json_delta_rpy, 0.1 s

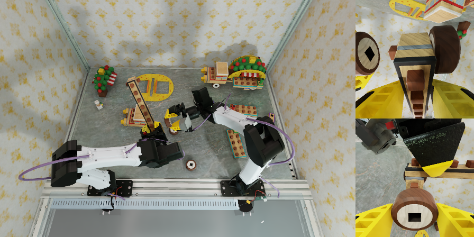R 252 33 190, -24 93 -26, 41 35 84, 51. L 218 107 215, 95 18 -26, -24 94 -23, 31. Camera -165 3 954, 49 -1 -87, 0 -100 1

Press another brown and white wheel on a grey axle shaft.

{"right": {"grip": 0.10}, "left": {"position": {"x": 1.9, "y": -2.9, "z": 0.0}, "rotation": {"roll": -1.1, "pitch": -0.1, "yaw": 0.3}, "grip": 0.00}}
